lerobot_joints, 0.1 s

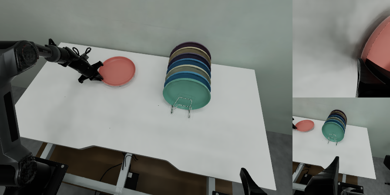R joints 0 0 -28 5 68 -12, 84 -280 321, 81 6 -59, 14 -99 9, 100. L joints 10 140 -85 -43 34 6, 470 284 21, 26 -36 -90, 55 -71 44, 5. Camera 22 -36 661, 50 9 -86, 17 -99 0
{"right_j1.pos": 0.1, "right_j2.pos": 0.2, "right_j3.pos": -28.0, "right_j4.pos": 4.9, "right_j5.pos": 68.0, "right_j6.pos": -11.9, "right_grip.pos": 100, "left_j1.pos": 10.3, "left_j2.pos": 139.5, "left_j3.pos": -85.0, "left_j4.pos": -43.2, "left_j5.pos": 33.7, "left_j6.pos": 5.8, "left_grip.pos": 5}

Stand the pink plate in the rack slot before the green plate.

{"right_j1.pos": 0.1, "right_j2.pos": 0.2, "right_j3.pos": -28.0, "right_j4.pos": 4.9, "right_j5.pos": 68.0, "right_j6.pos": -11.9, "right_grip.pos": 100, "left_j1.pos": 10.2, "left_j2.pos": 138.9, "left_j3.pos": -84.2, "left_j4.pos": -43.5, "left_j5.pos": 33.5, "left_j6.pos": 6.2, "left_grip.pos": 0}
